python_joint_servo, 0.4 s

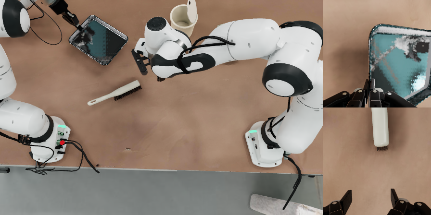R joints 52 24 10 -112 2 133 -56, 276 13 118, -9 2 -100, 90 44 -8, 70. L joints -15 34 17 -106 -39 108 60, 541 425 86, -33 -49 -81, -47 -66 59, 6. Camera -190 -8 1175, 27 -1 -96, 2 -100 1
right.servo_j([0.901, 0.415, 0.167, -1.958, 0.037, 2.321, -0.980])
right.gripper.move(0.070)
left.servo_j([-0.264, 0.585, 0.291, -1.849, -0.681, 1.886, 1.044])
left.gripper.move(0.006)

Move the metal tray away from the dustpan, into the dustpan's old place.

right.servo_j([1.002, 0.597, 0.167, -1.667, -0.015, 2.202, -0.870])
left.servo_j([-0.225, 0.680, 0.294, -1.753, -0.641, 1.835, 1.107])
left.gripper.move(0.000)
